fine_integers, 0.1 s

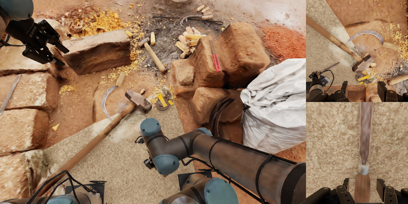R 135 -94 47, -37 -19 -91, 45 -89 0, 54. L 478 250 449, -4 -46 -89, 100 -8 0, 56. Camera 87 4 844, 45 -11 -89, -10 -99 7
13505,-9383,4711,28968,6936,-6233,5373,47758,24955,44883,20345,18837,-5034,5621

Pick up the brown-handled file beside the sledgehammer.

13327,-9452,4408,28946,6941,-6271,5370,47744,24962,44912,20315,18843,-5039,5666
